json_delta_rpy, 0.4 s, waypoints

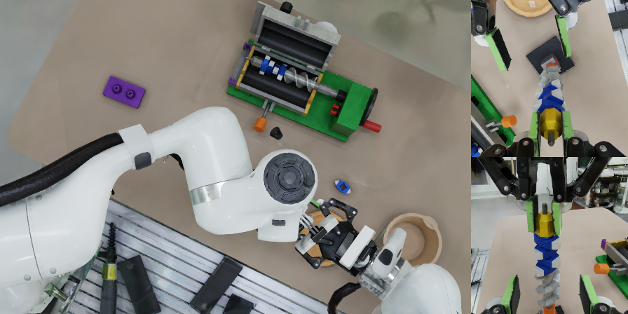R 346 -88 206, 18 97 -17, 98 -19 0, 60. L 355 -24 245, -1 0 -100, -93 37 1, 23. Camera 275 16 1325, 10 5 -99, 44 -90 0

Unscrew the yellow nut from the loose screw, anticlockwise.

{"right": {"position": {"x": -0.3, "y": -0.1, "z": 0.0}}, "left": {"position": {"x": -0.5, "y": -0.2, "z": 1.1}, "rotation": {"roll": 0.4, "pitch": -0.4, "yaw": 37.3}, "grip": 0.00}}
